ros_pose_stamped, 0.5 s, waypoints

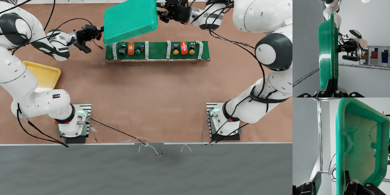R 470 -46 449, -1 96 29, 1 29 -96, 43. L 468 273 310, 4 -93 36, 2 -36 -93, 6. Camera -178 14 1068, 27 0 -96, -1 -100 -1
right_pose: {position: {x: 0.4698, y: -0.0457, z: 0.4486}, orientation: {x: -0.596, y: -0.005, z: -0.001, w: 0.803}}
right_gripper: {position: 0.0434}
left_pose: {position: {x: 0.4683, y: 0.2730, z: 0.3100}, orientation: {x: -0.009, y: 0.565, z: -0.825, w: 0.021}}
left_gripper: {position: 0.0057}

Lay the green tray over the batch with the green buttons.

right_pose: {position: {x: 0.4715, y: -0.0441, z: 0.4431}, orientation: {x: -0.598, y: -0.003, z: 0.001, w: 0.802}}
right_gripper: {position: 0.0436}
left_pose: {position: {x: 0.4637, y: 0.2683, z: 0.3123}, orientation: {x: -0.004, y: 0.560, z: -0.828, w: 0.014}}
left_gripper: {position: 0.0000}
